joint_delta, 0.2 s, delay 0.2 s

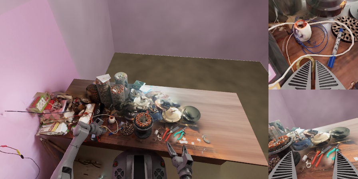R joints -157 -9 16 -167 37 -22 -12, 367 -263 200, 94 0 -35, -10 -96 -26, 119. L joints 66 51 14 -101 -6 64 -57, 571 299 22, 38 -33 -87, -66 -75 0, 9. Camera -44 8 1221, 68 2 -73, 0 -100 -2

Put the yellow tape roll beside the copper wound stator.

R500500500500500500500499 L581559436396471506462491
